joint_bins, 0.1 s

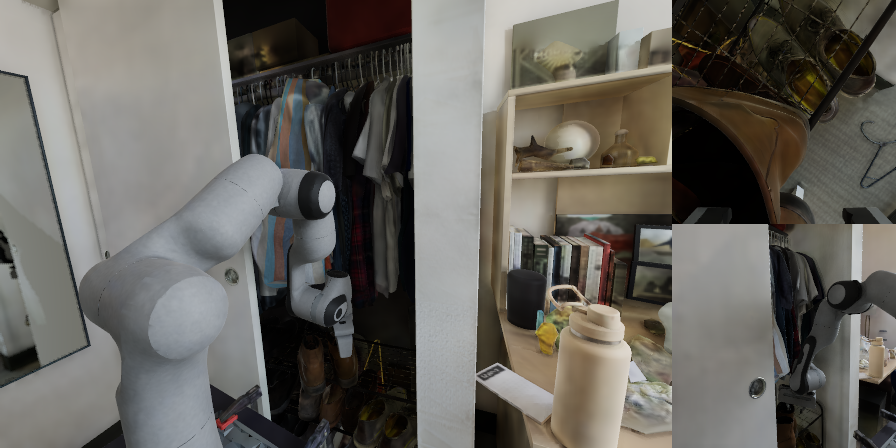R joints -1 54 6 -114 2 175 94, 573 66 -90, 12 10 -99, -74 -65 -15, 51. Camera -158 -408 490, 83 53 -17, 52 -85 -6

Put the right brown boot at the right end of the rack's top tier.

128 130 128 130 128 128 128 169
